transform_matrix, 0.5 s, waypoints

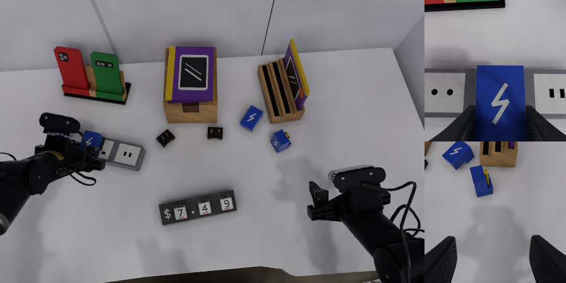R 247 -275 165, 69 9 -72, 12 -99 -1, 60. L 383 230 90, 52 -16 -84, -30 -96 0, 36. Camera 100 -34 799, 37 -3 -93, -7 -100 0
right matrix: 0.717 0.122 0.686 0.247 0.079 -0.992 0.094 -0.275 0.692 -0.014 -0.721 0.165; gripper: 0.060
left matrix: 0.801 -0.296 0.520 0.383 -0.250 -0.955 -0.159 0.230 0.544 -0.002 -0.839 0.090; gripper: 0.036

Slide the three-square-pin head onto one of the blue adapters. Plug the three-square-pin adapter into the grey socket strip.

right matrix: 0.722 0.115 0.683 0.247 0.076 -0.993 0.087 -0.275 0.688 -0.011 -0.725 0.165; gripper: 0.061
left matrix: 0.803 -0.294 0.519 0.383 -0.245 -0.956 -0.162 0.228 0.544 0.003 -0.839 0.075; gripper: 0.024
